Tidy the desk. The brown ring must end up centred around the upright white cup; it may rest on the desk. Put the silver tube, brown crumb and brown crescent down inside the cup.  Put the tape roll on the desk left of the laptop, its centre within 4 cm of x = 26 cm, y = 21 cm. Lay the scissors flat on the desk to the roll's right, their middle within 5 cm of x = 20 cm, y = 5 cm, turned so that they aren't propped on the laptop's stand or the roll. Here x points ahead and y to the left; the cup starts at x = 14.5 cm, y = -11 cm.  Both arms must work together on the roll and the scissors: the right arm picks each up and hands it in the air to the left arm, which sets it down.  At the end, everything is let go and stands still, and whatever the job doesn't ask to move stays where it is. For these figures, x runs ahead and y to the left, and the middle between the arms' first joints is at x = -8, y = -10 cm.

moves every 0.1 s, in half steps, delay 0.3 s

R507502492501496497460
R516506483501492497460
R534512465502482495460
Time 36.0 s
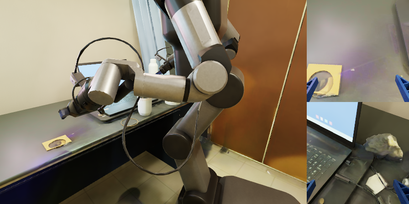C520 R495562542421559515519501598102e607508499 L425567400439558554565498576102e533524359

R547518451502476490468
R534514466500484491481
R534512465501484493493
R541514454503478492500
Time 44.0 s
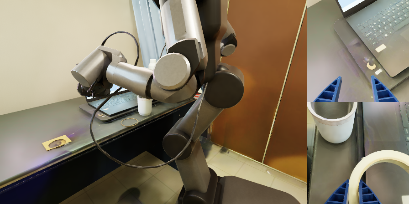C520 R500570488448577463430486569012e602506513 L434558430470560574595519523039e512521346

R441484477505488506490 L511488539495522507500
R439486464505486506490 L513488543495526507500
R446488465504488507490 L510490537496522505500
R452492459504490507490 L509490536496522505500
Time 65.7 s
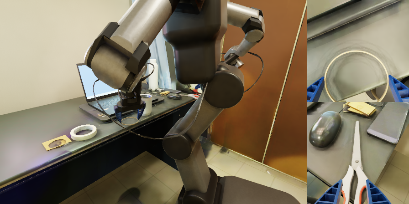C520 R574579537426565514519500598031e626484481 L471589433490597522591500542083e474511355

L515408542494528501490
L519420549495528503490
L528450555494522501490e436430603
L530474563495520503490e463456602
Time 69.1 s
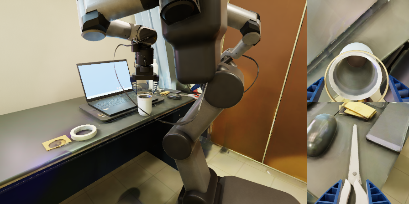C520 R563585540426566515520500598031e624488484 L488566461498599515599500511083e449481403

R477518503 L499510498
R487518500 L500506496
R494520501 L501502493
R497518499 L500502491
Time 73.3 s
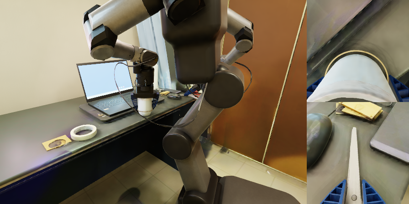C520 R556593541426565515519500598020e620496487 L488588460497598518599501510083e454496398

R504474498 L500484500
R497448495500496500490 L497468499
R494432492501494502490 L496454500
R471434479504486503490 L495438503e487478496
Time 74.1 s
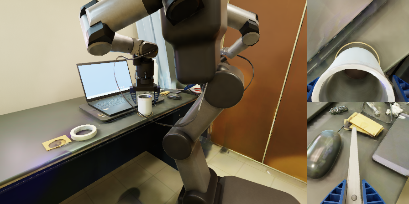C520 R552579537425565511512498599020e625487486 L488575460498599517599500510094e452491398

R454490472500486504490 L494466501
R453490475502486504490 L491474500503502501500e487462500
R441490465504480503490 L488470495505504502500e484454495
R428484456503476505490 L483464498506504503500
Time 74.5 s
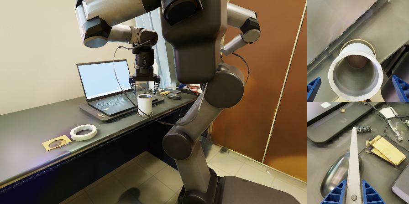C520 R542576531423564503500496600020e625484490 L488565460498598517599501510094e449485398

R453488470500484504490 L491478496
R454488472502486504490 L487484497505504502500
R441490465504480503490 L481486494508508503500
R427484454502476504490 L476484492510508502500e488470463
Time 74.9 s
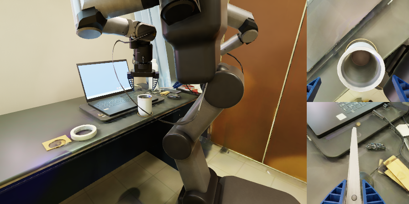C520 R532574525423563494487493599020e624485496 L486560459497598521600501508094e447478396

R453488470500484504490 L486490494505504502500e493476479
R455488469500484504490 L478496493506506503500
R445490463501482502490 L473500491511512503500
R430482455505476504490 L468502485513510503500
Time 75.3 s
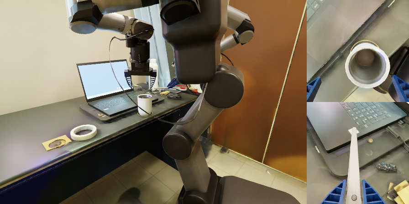C520 R521573519423563486474490596020e621486504 L482557458497597526600502503094e445475389

R454486467502484504490 L482502487507506501500
R455488469502484504490 L482502487507506501500
R443488464502480504490 L475500490510510502500
R431482457503476505490 L468502485511510503500
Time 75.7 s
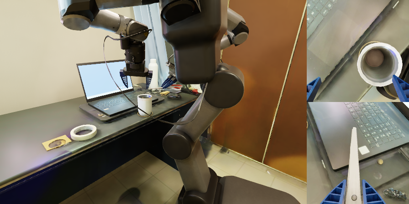C520 R513572514425563479465488593020e617488511 L478557457498594533600504496094e445473382

R455488469502484504490 L479502490507506501500
R457488468502484504490 L482502487507506501500
R446488460503480501490 L474500489513510503500
R432482456502476504490 L469504484513510503500
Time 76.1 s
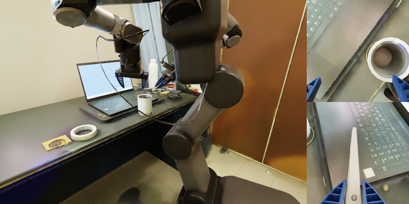C520 R503570509427562472454486587020e611492518 L473557455499592540599506489094e445471373

R455486469502484504490 L478504489505504502500
R459490472502486504490 L478502489505504502500
R449490459501480502490 L475500490510510502500
R434484455502478504490 L465504484513510503500
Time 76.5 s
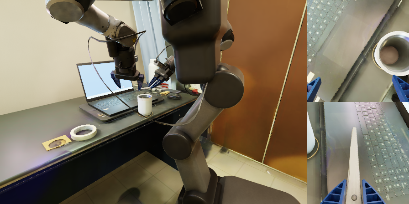C520 R493568502430562464443483580020e602497523 L469557454501588547598508483094e447469364

R458488470502486504490 L478502489507504501500e510498472
R461490464502486504490 L479504486505504502500
R455496451503484501490 L473500491513510503500
R442488444502482504490 L465502484513510503500
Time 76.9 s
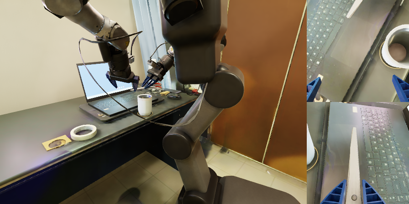C520 R483567496434562457434481573020e592502527 L464557452503585553597511476094e449467358

R465490462499488503490 L478502489505504502500
R468494460501488502490 L478502491505504502500
R462498448503484501490 L473500491510510502500
R449490436501482502490 L462502483511510503500
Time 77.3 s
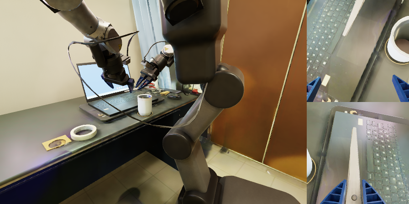C520 R473566488438562452427478565020e581508527 L459558450506580559595515471094e451464354

R468492460499490503490 L475500490508504503500
R469492457499490503490 L477500490505504502500e503498494
R462498448503486501490 L475500490510510502500e517530467
R453492439501484502490 L467500488513508503500
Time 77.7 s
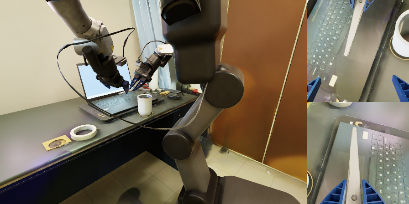C520 R467566480442563448422477558020e572511527 L455558448509576564592518465094e451461353

R470494459501488502490 L475500490511506499500e523544461
R475494465501490502490 L478498491511504499500e521540467
R477498465500490500490 L481498494508502498500
R477494465501490502490 L486500494504502500500
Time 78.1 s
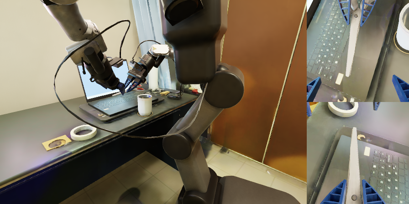C520 R459565471446563444417475551020e561514525 L450558447512572568589523460094e453465349

R483496471501492502490 L489500497504502500500
R485496476500494500490 L495500498
R490498480 L496500500
R491496482500496500490 L497498499502502499500
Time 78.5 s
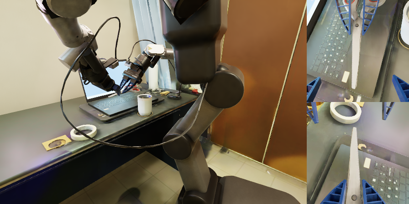C520 R454565465449563441415474546020e555515523 L447558445514569571588525459094e456471345

R494496483 L497498499
R494496485501496502490 L497500499502502499500
R495498487500494500490 L498500501
R495498487 L497500499503500501500
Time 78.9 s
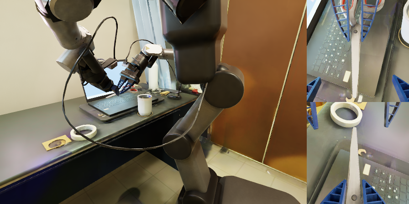C520 R452565463450563441414474545020e551515522 L446558445514569571588525459094e457472345

R493496486 L498498501
R498498488
R500498491
R502498495
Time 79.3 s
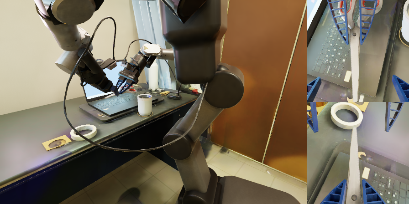C520 R451565461451563440413474543020e549515521 L446559445515568572587526458094e457473344

R502496495
R502496495
R502498495
R502496495
R502496495
R502496495
R502496495
R502496495
R502498495
R500500496
hold
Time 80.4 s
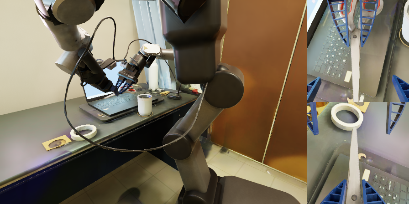C520 R451565461452563440413474543020e549515521 L446558445515567572587526458094e457473344

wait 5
L500510509502500499460
L501520520501498497460
L506524524499498498460
L504520521500500500472
L504516516500500500485
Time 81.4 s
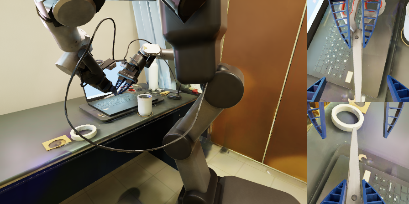C520 R451565460452563439413474542020e548515521 L445560447515567573588525459061e457475345

L505514513500498500495
L504510512
L503508510
L503506505
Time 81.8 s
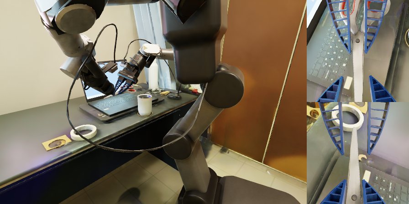C520 R451565460452563439413474542020e548515521 L446563450514567573588525460033e455478349

L503506505
L503508505
L504508507
L504508507
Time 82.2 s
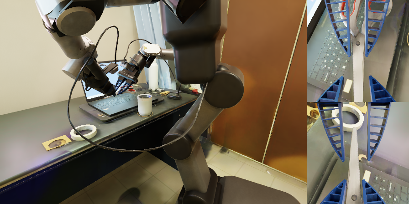C520 R451565460452563439413474542020e548515521 L446564451514567573588525460033e455478350

L502504504
hold
hold
hold
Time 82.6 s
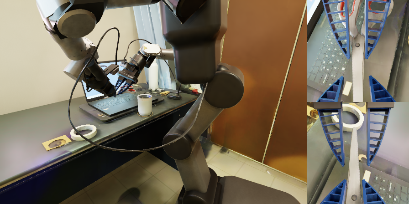C520 R451565460452563439413474542020e548515521 L446565453514567573588525460033e454479351

L500502500500500500468
L500502500500500500468
L503502501500500500483
L498500501500500500487
L498500501500500500487
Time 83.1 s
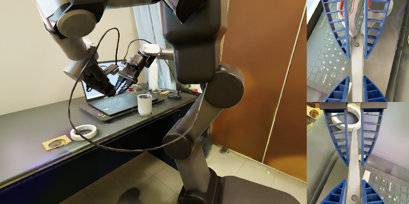C520 R451565460452563440413474542020e548515521 L446566453514567573588525460016e454479351

L498500501500500500487
hold
hold
hold
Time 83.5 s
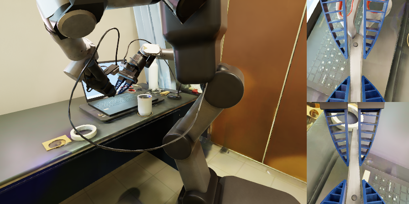C520 R451565461452563440413474542020e548515521 L447566453514567573588525460014e454480351

hold
R502498499501498502516
R502498499501498502516
R507492510500500500511
R511484521 L503498501
R521474541502504499500 L502496499
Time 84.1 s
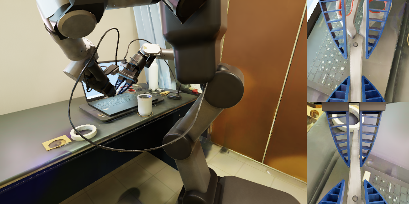C520 R451564460452563439413474542029e549515521 L446566453514567573588525460014e454480351

R530468554500506500500 L501496497
R522480547
R524494551502508499500 L501500493
R531498560499512498500 L500500487
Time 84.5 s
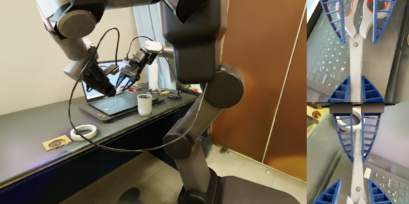C520 R456559465452563439413475543035e553513525 L446566453514567573588525460014e454480351

R533500568498514496500 L501502484498502496490
R531508569498514496500 L500504478
R531514569499516498500 L496508471498502496490
R535520572498518496500 L496510466496502493490
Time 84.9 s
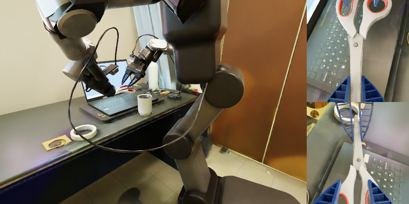C520 R461558474450563441415477547035e561510529 L446565451514567573588525460014e455480350

R523514549499512498500 L495506478
R522514552499512498500 L494508471497502495490
R527514560496514497500 L497512459496504493490
R534522575498518496500 L492516450495502494490
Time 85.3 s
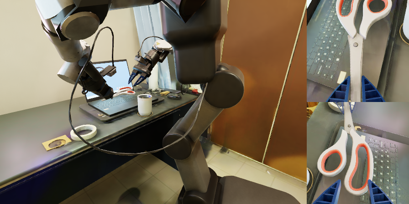C520 R468561486445563445420480556035e573507531 L445567446518568572588522458014e457481347

R522514552501512497500 L496510466495502496490
R524516551500512496500 L496510466497502495490
R528514562498514496500 L495514455496504493490
R537520576498518496500 L493518447494502492490
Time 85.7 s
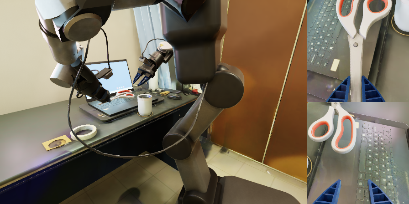C520 R473563495442562447424482563035e579505531 L444569439522569569588517455014e458481346

R523514553499512498500 L496510466496502493490
R525516552500512496500 L500512469496502493490
R529516561498514496500 L503518462496502493490
R538520573498516496500 L504522455496504493490e511518494
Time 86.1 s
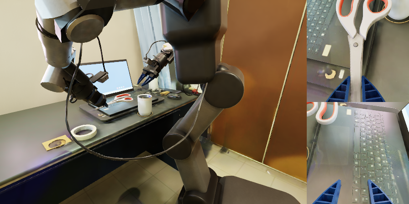C520 R479565506438562451430485570035e585503530 L443571430527569567587512453014e459482345

R527514552500512496500 L503514471497502495490e510516497
R527514552500512496500 L508516476497502495490
R531516560498514496500 L516524469496504493490
R538522573498516496500 L517530464496502493490
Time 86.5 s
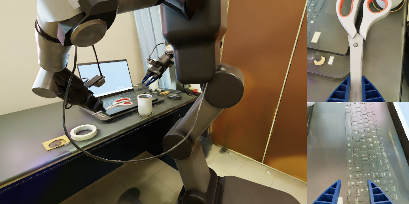C520 R484568516436562455436488576035e590501529 L443575423531570565586508450014e460484344

R524514551499512498500 L513520477
R526514550498512496500 L515520485498502496490
R530514559498514496500 L519526485497502495490
R538518573498518496500 L524532481497502495490
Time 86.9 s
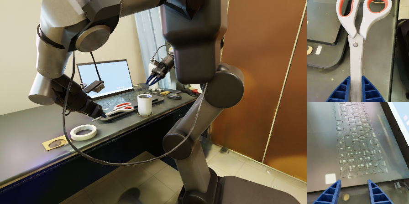C520 R490571526433562459442491581035e592501528 L445579417534570563586504449014e461487344

R525512548498512496500 L517522485
R527514549498512496500 L513520491
R531514560498514496500 L511522494500502496490
R536518569498516496500 L512526494
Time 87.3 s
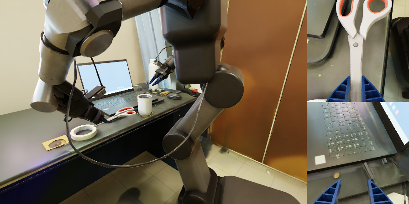C520 R496573536431562464449494586035e594501527 L447584414536570561585502448014e462490345

R525512548499510498500 L509518495
R519510542499510498500 L507512496
R518508543499510498500 L506510499
R518508540498510496500 L506510499
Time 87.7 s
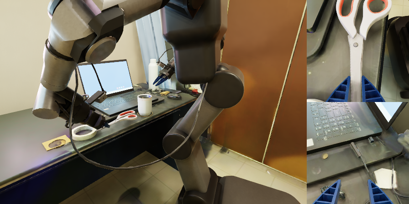C520 R502576546429563468456497590035e594501527 L449589413538570561585500447014e463493347

R515506533499508498500 L506508499
R513504529 L506506499
R510504524502504499500 L506504499
R507502521501506497500 L505504497
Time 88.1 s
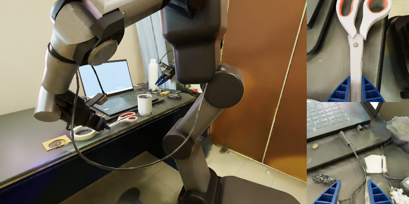C520 R506578553428564471462500593035e592501528 L449591413538570561585500447014e463495348

R507502519 L504504498
R507502519 L504504500
R506502517 L504502500
R505500518500504500500 L504502500
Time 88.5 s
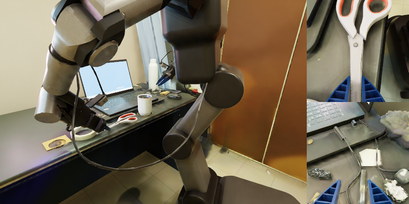C520 R507579556428564472464500593035e592501528 L449592412538570561585500447014e463495348

R506500517 L504502500
R505500513 L504502500
R502500508 L504502500
R501500506 L504500500
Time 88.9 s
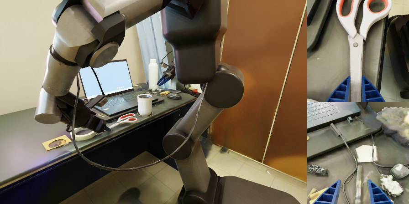C520 R508579558428564473466501594035e591501529 L449592412538570561585500447014e463496349

R501500506 L504500500
R501500506 L504500500
R501500506 L504498500
R501500506 L504498500
R500500504 L504500500
L504500498
L504500498
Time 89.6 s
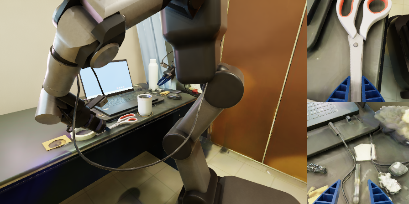C520 R508579559428564474466501594035e591501529 L449592413538570561585500447014e463496349

L504500498
L504500500
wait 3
R500498500500500500486 L502498499500500500518
R500498500500500500486 L502498499500500500518
R495514498500502500492 L499488498498500501514
R492530497 L499474498
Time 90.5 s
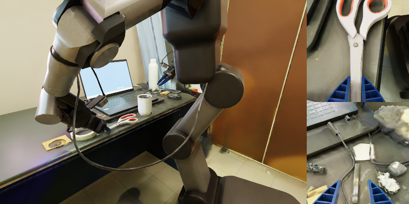C520 R508579559428564474466500594029e590501529 L450592413538569561585500447017e463496349

R487550493500504500500 L488456508497502504500
R485564492500506500500 L481444519494504505500
R488550490 L468448539491506509500
R495528494 L462462549488510511500
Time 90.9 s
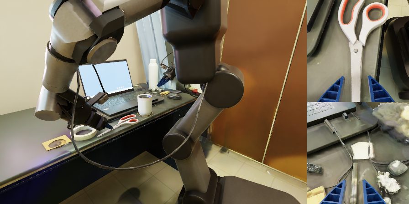C520 R507583560427564476468500595021e588503528 L450588413538570560585499447031e462493347

R497518499 L464468548488510511500
R500514496 L464480552490510512500
R500506496 L461490556489510513500e474502554
R500504496 L461494556488510511500
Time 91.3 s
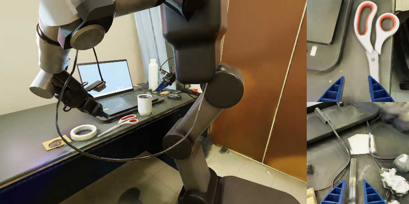C520 R506591559427564477470499595021e583507527 L444579420537576553583499444031e457486350

R500504496 L473492539495506507500
R500504496 L478500532494504505500
R501504497 L476508528491504505500
R500504496 L477504534494504505500
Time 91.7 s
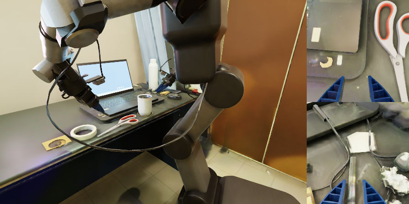C520 R505593559427564478470499595021e582508527 L437577431534583545579501438031e452485360

R500504496 L481504523494504505500
R500502496 L487504518496504505500
R500502496 L489502514
R502502495 L489504510
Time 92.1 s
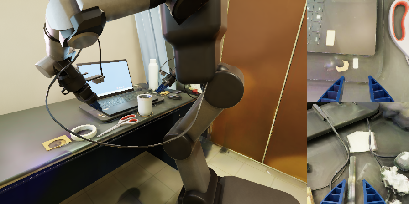C520 R505593559427564477470499595021e581508527 L433578437533586539577500436031e450486368

R502502495 L491504509496502502500
R500502496 L493502508
R503502496 L493502508
R503504496 L492504506499500503500
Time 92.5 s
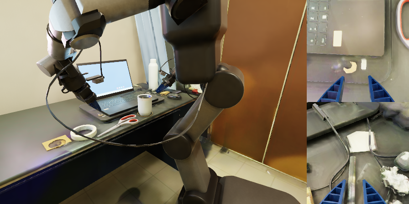C520 R505593559427564477470499595021e581508527 L431579440532587537576500435031e449486373

R501504497 L494502510
R500502496 L495502507498502501500
R500500496 L496500502
R500500496
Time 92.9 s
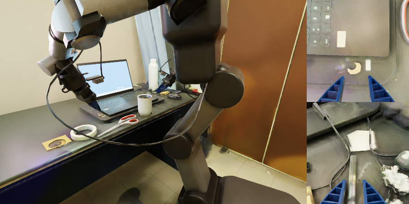C520 R506593559427564477470499595021e581508527 L430580441531588536576500435031e449487375

R503502496
R503502496
R503502496
R503502496
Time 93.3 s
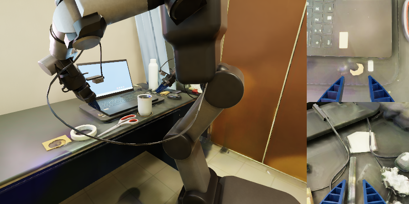C520 R505593559427564477470499595021e581508527 L429580442531588535575500434031e449487376

R503502496
R501502497
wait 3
R502502499499500498494
R500500500499500498494
R500500500500500500489
R500500500500500500490
R500500500500500500493
R500500500500500500494
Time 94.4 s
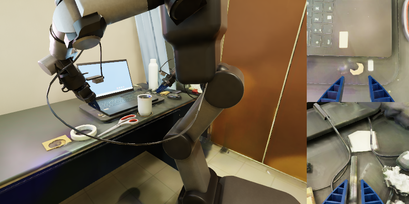C520 R505594559427564477470500595014e581508527 L429580442531588535575500434031e449487376

R500500500500500500495
R500500500500500500495
R500500500500500500504
hold
